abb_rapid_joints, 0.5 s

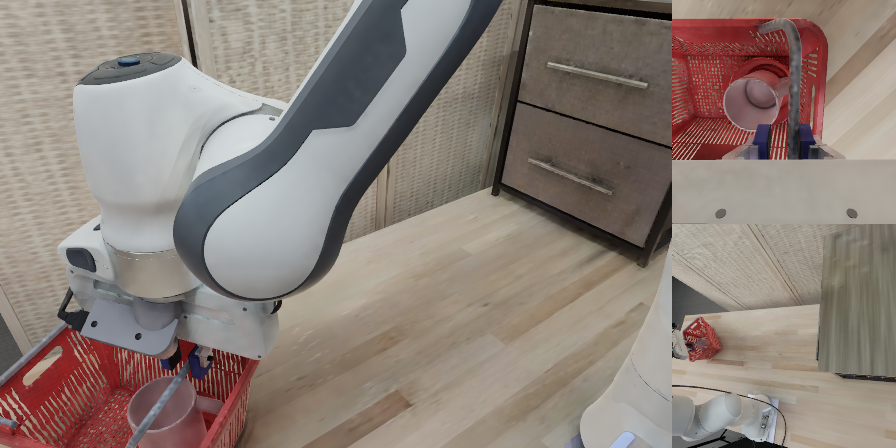R joints 32 9 25 -133 -8 145 -23, 291 450 196, 6 4 -100, -75 -65 -7, 23. Camera -72 490 566, 72 -45 -53, -54 -84 -2
MoveAbsJ [32.4,9.1,24.8,-132.9,-7.9,144.9,-22.6], vmax, fine, tool0;
g_MoveTo 22.8;

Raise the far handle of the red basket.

MoveAbsJ [32.3,15.1,24.3,-121.7,-8.2,135.2,-24.3], vmax, fine, tool0;
g_MoveTo 22.7;
